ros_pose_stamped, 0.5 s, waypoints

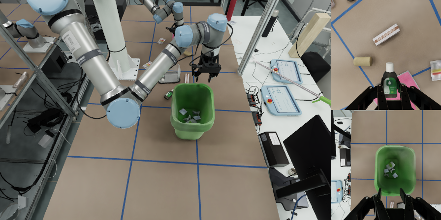R 584 -480 374, 0 -1 -100, -100 1 0, 61. L 479 308 88, 11 7 -99, -85 52 -6, 40. Camera 425 -1125 1021, -4 57 -82, 100 5 -1
right_pose: {position: {x: 0.5837, y: -0.4802, z: 0.3742}, orientation: {x: 0.703, y: -0.711, z: 0.002, w: 0.002}}
right_gripper: {position: 0.0607}
left_pose: {position: {x: 0.4787, y: 0.3081, z: 0.0879}, orientation: {x: -0.492, y: 0.868, z: 0.003, w: 0.063}}
left_gripper: {position: 0.0396}

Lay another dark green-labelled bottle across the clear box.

right_pose: {position: {x: 0.5837, y: -0.4800, z: 0.3743}, orientation: {x: 0.703, y: -0.711, z: 0.002, w: 0.002}}
right_gripper: {position: 0.0602}
left_pose: {position: {x: 0.4743, y: 0.0522, z: 0.1217}, orientation: {x: -0.657, y: 0.732, z: -0.079, w: 0.162}}
left_gripper: {position: 0.0278}
